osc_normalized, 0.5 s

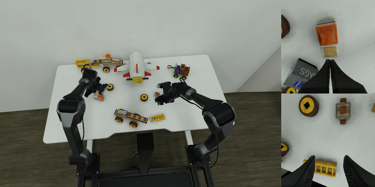R 302 -139 102, 13 26 -96, 26 -94 -22, 45. L 421 290 81, 10 18 -98, -87 50 0, 1. Camera -145 19 1007, 50 -3 -87, -7 -100 -1

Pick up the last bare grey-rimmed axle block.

[0.249, 0.000, -0.127, -0.172, -0.168, -0.023, 0.09, 0.000, 0.000, 0.000, 0.000, 0.000, 0.000, 0.96]
